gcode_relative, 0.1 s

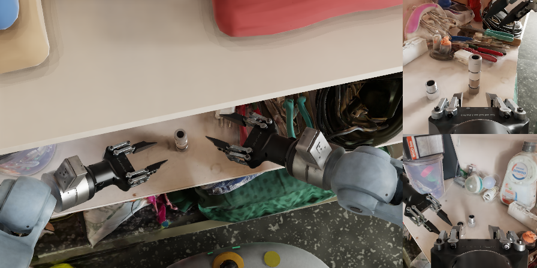R 387 -31 151, 59 63 -50, 73 -68 0, 50. L 388 91 52, 28 -79 -55, -94 -33 0, 43. Camera 136 55 1003, 28 -6 -96, -22 -98 0

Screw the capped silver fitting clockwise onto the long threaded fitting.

T1 G91 G1 X0.0 Y0.0 Z0.0 A0.0 B0.0 C0.0 S50.2
T2 G91 G1 X0.1 Y0.6 Z0.2 A0.0 B0.0 C0.0 S43.6
